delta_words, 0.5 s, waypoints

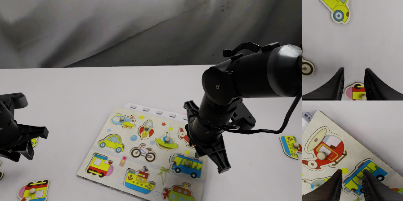R 98 412 284, -7 98 17, 31 19 -93, 25. L -319 421 280, 2 100 4, 99 -2 14, 25. Camera 477, -2 67 74, 100 3 0

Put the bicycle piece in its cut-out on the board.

R right 8 up 3 away 13 tipaway 1 cw 2 tipleft 4 open 1 L left 71 up 2 near 15 tipnear 2 cw 4 tipleft 1 open 1
